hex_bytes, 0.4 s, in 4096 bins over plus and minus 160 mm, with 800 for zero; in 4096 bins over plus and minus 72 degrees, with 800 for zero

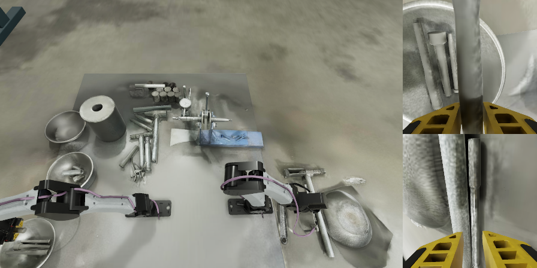R 502 926 187, 67 75 2, -75 67 -1, 18. L -649 822 84, -10 99 3, 4 -3 100, 18. Camera 969, 2 85 52, 100 -2 0

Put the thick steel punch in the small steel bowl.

7FB7F77FE800800800D277EB7858168077EE7EAFFF
